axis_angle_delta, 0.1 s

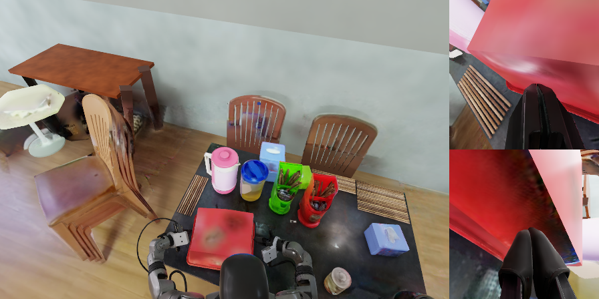R 286 -106 116, 39 81 -43, 53 19 83, 0. L 333 187 117, 56 -69 -46, -78 -25 -57, 0. Camera -111 69 1151, 67 -4 -74, -4 -100 2

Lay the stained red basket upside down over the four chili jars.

right position: -0.2 1.9 -1.3; rotation: 0.20 -0.60 0.77 3.2
left position: -0.5 -1.3 -2.4; rotation: 0.70 -0.38 -0.61 4.8
